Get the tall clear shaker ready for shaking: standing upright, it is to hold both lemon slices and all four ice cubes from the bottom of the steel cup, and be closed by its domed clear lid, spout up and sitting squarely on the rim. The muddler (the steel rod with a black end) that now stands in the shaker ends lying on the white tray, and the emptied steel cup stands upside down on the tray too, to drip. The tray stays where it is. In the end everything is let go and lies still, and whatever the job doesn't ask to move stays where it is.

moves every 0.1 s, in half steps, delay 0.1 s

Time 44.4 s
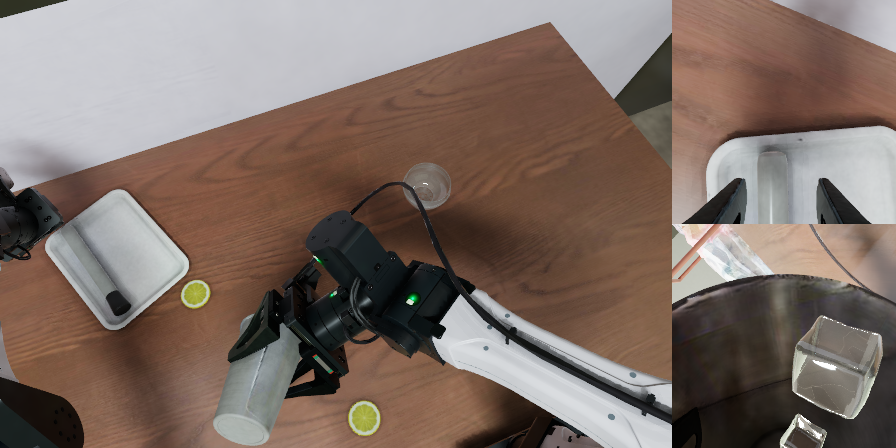C566 R475636261419535454557566450076 L376670327480585549576483562035

R509464493461490506500
R511476489471492502500
R511486489480492501500
R509490493487492501500
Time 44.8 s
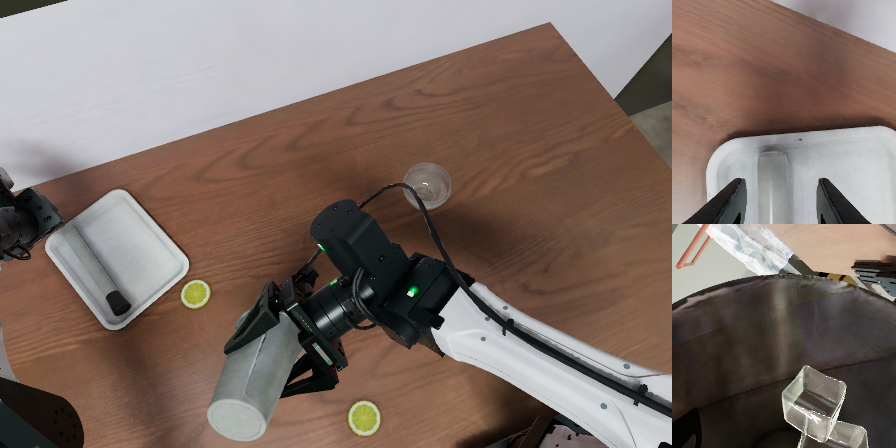C566 R474631261418526449555559442076 L376670327480585549576483562035

R509492495490494503500
R509492495492494503500
R508494497493496502500
R505498498
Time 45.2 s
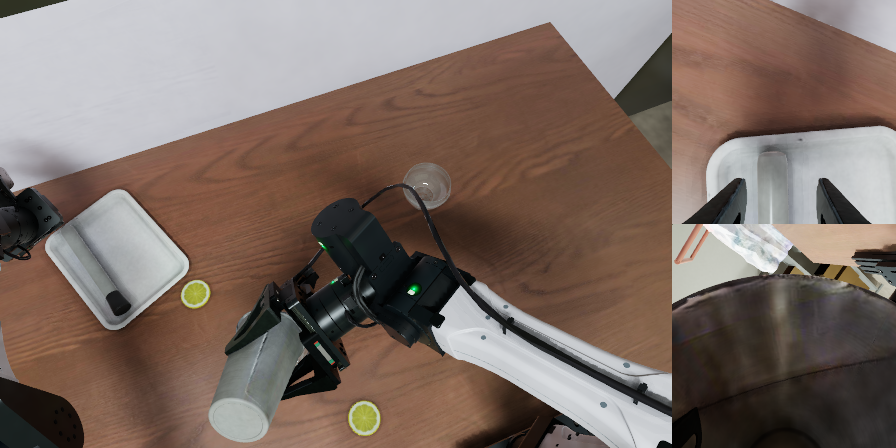C566 R475630261419524446556557440076 L376670327480585549576483562035

hold
hold
hold
hold
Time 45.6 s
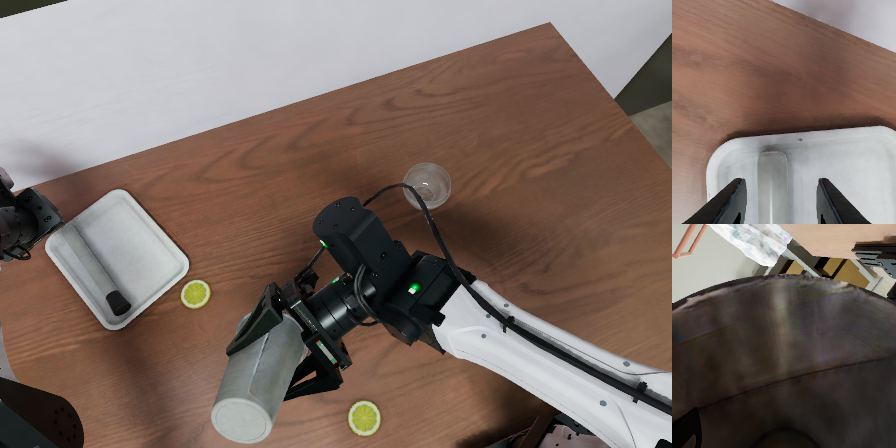C566 R476630261419522445556557440076 L376670327480585549576483562035

hold
R494482509502500501500 L529494488503502499508
R489462517 L554488476508504497508
R483438526508502507500 L577478457507506494500
R484438524513502511500 L572452470510506495500
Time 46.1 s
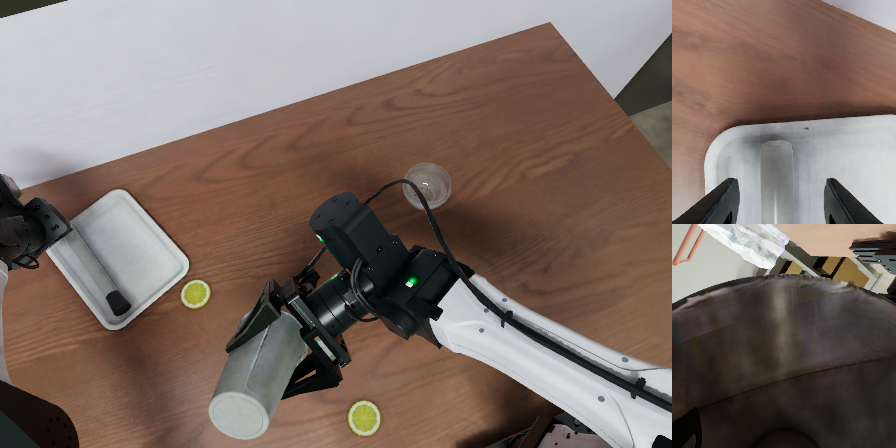C566 R475628262420523445558554438076 L379674324480585548576483562043

R481462531509502506500 L570426474519506497508
R476482544504504501500 L567422466522504498508
R471494557504506500500 L568426452521504495500
R478494545504504500500 L556438462517502496500
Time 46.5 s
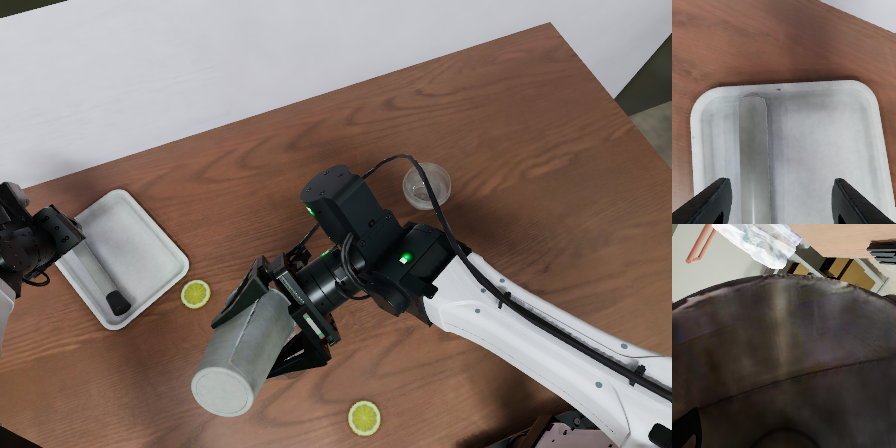C566 R472624268418523447556554438076 L387666319480581555578478559050

R474494550506504500500 L556438462517504494508
R467498562508506501500 L559440459517504494508
R462504575506508500500 L565434448517504494500
R474504554504506500500 L552444465515504495500
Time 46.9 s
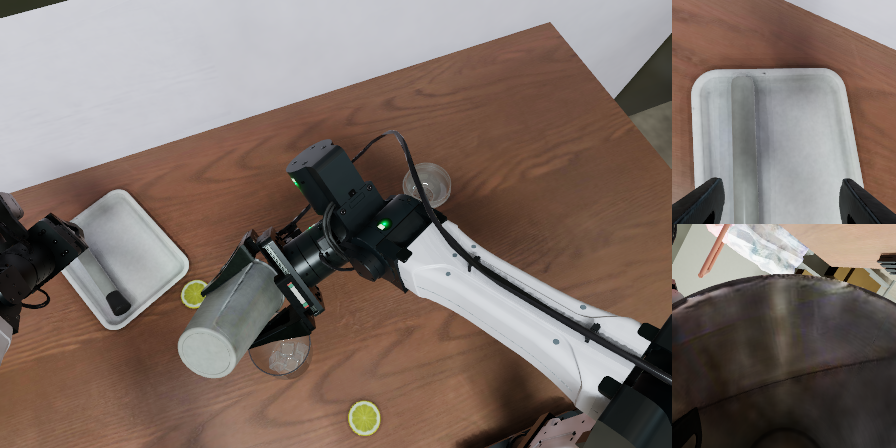C566 R467625277418524449556552435076 L393658312481576562578473557058

R474504554505506498500 L552442465517504496509
R470500561505508498500 L555448459517504496509
R461502577507510498500 L562444447517504494500
R474506556507508498500 L551450464515504495500
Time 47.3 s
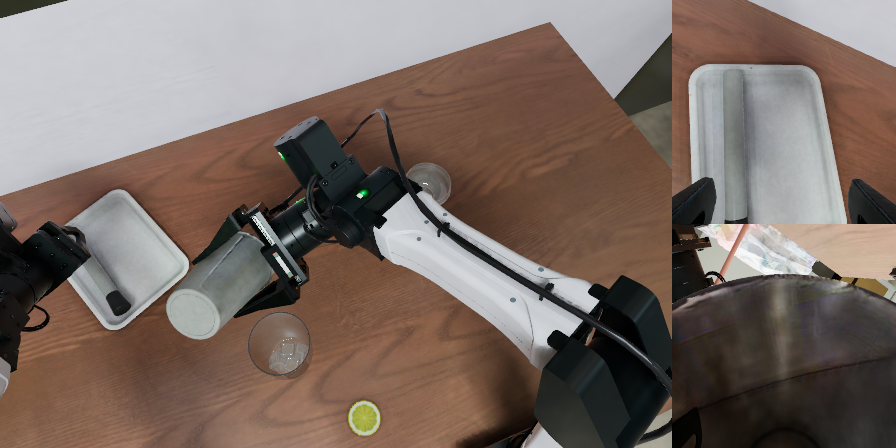C566 R463627286417525451555549432076 L399649306481571568578469555066

R472506556504508495500 L551448462515504495508
R467504562504508495500 L555454457515506495508
R461504577506510496500 L564450448517506496500
R475506559506508496500 L551456462515506495500
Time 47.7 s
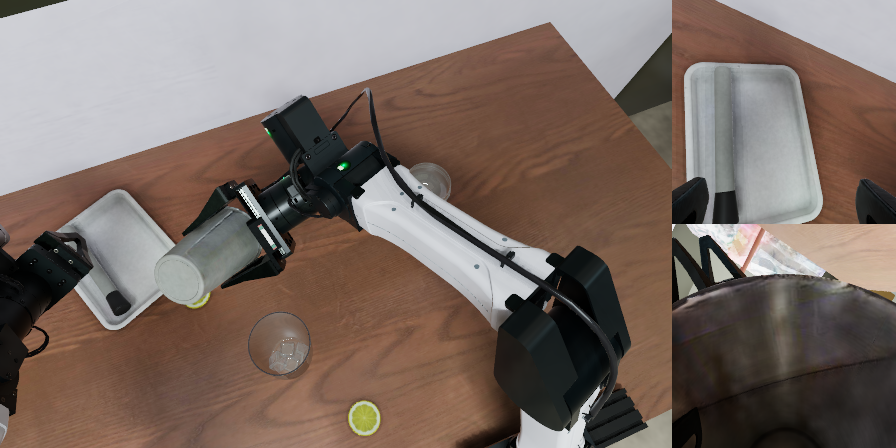C566 R458629296416527454554547430076 L405641300482566573578465552074

R476510557502508494500 L553456463515506495509
R469508563502508494500 L557462458515504495509
R462512575502510494500 L565456448516506493500
R474512556502508494500 L551462462515504495500
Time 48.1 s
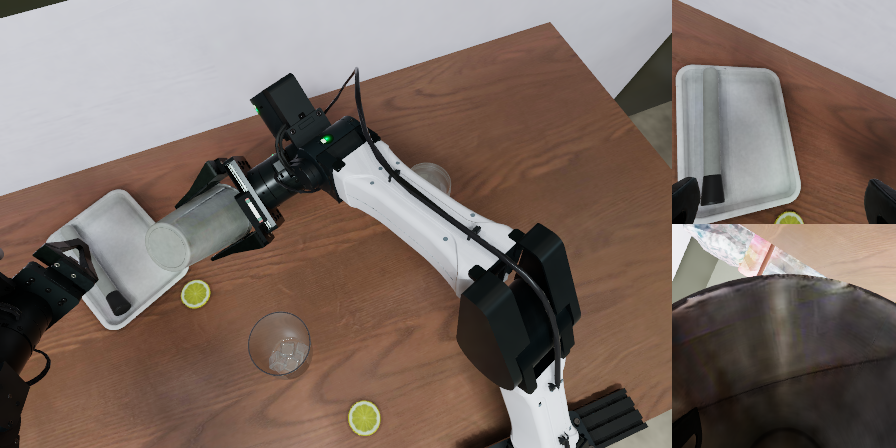C566 R453631306415530457553545428076 L411632294482560578579461548082

R488506532503506497500 L553464463515504495508
R494494510504504500500 L561474459513506494508
R493488506506502500500 L570466452517506494500
R494488504506502500500 L551472464515504495500
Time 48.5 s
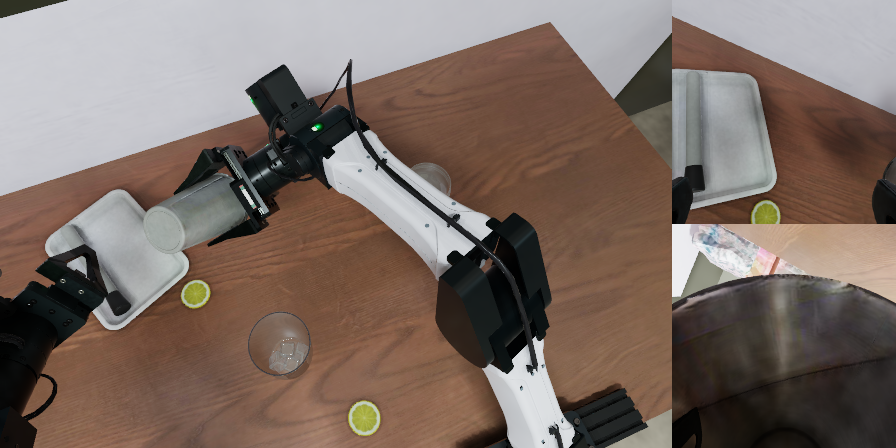C566 R452634311415531458552542426076 L419624289484552584579456543090

R496488505507502503500 L557476471517502496500
R497494503 L565486472517502494500
R497496501 L577486468519502495500
R499496497 L577488479524500494500
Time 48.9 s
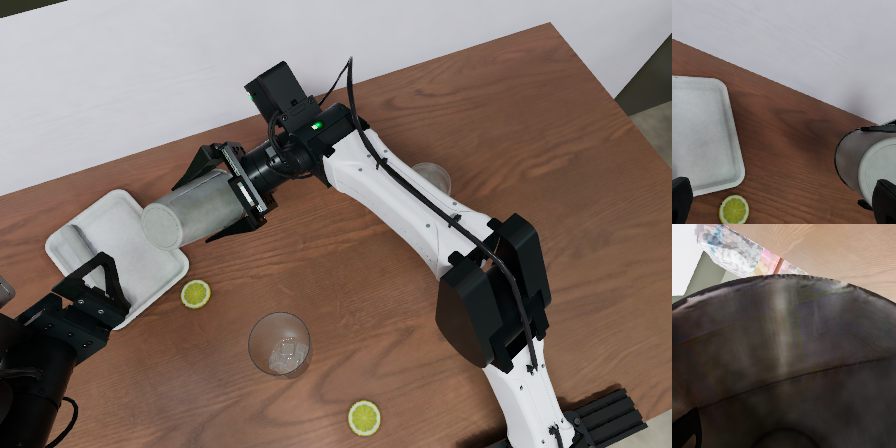C566 R451633312414532460551544426076 L429617285488542590580451534090

R499496497 L576502493524498494500
R499496497 L569524499520496493500
R500496496 L538532496509492495500
R501496496 L522534500504490495500
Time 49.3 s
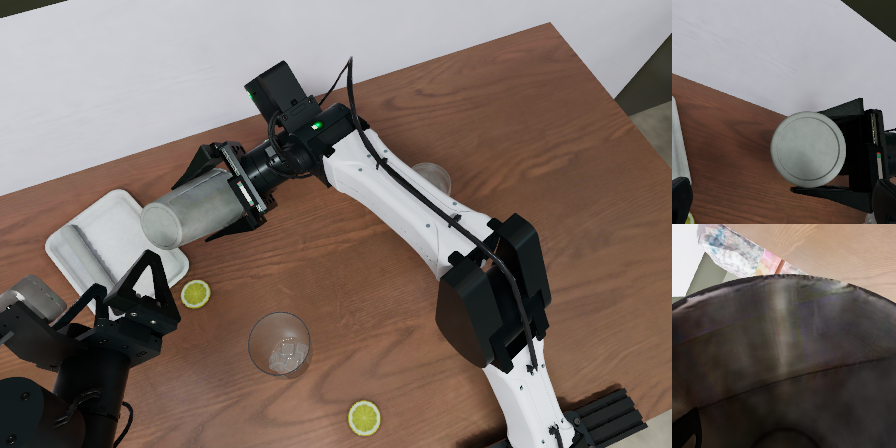C566 R451633312414532460551545426076 L443614285492527596581446522090

R501498496 L517528507508492497500
R501498496 L522534511508494497500
R501498496 L518548509
R501498496 L515550506497496497500
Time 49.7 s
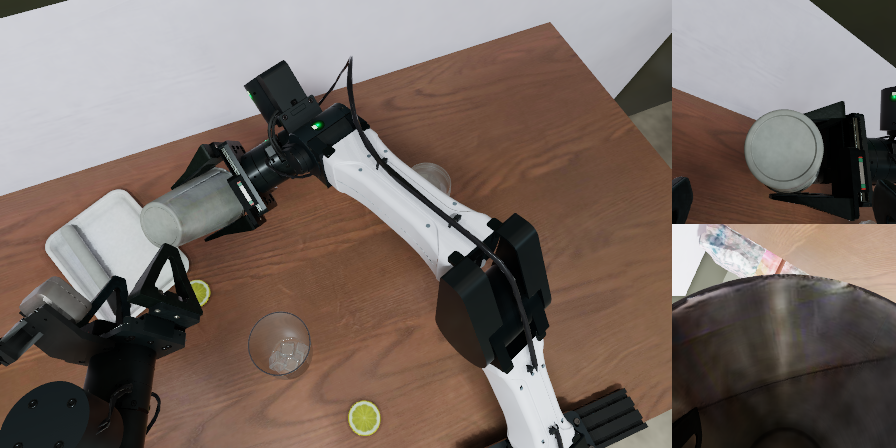C566 R451633312414532460551545426076 L447614288491520598580443519090

R503496497 L511540504
R503494499 L512538503498498499500
R501494498 L512538503498498499500
R501492498 L514538503498498499500
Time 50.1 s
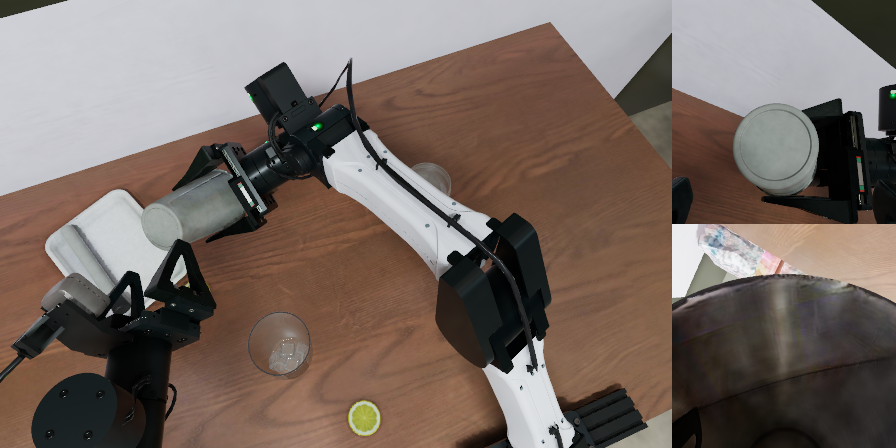C566 R451634312414532460551544426076 L450616290490517598580442518090

R501492498 L512538503
R501494498 L507536498
R501494498 L502532494
L503530493
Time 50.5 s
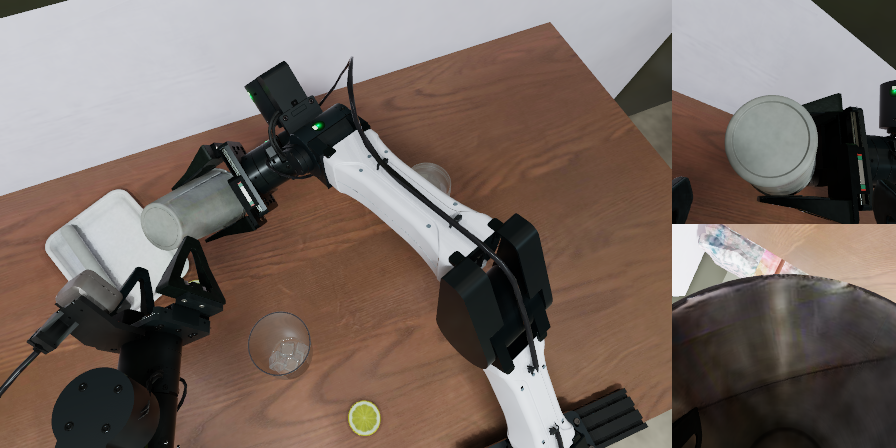C566 R451633312414532460551545426076 L451617291490516598579442518090

L503530493
L502522494
L501510496
hold
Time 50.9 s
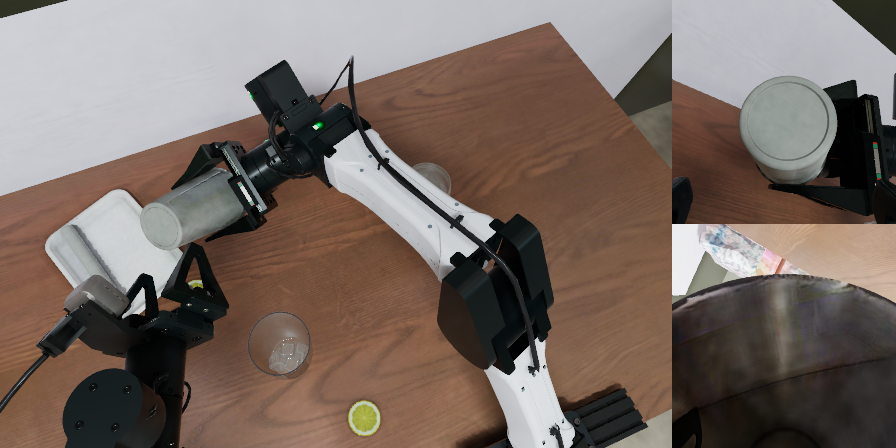C566 R451633312414532460550545426076 L451621290489519598579442520090

hold
hold
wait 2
L491484524506500500500
L484472545509498499500
